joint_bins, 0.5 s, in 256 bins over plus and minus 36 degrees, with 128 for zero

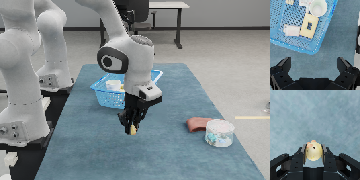R joints -3 6 -5 -154 12 153 -16, 379 -295 60, -10 10 -99, -73 -68 1, 26. L joints 0 -40 0 -154 -1 112 45, 322 246 303, -5 -1 -100, -100 1 5, 85. Camera 373 -1246 589, 2 93 -37, 100 -2 0

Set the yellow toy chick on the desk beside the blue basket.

126 149 133 132 140 145 118 0 128 128 128 128 128 128 128 255
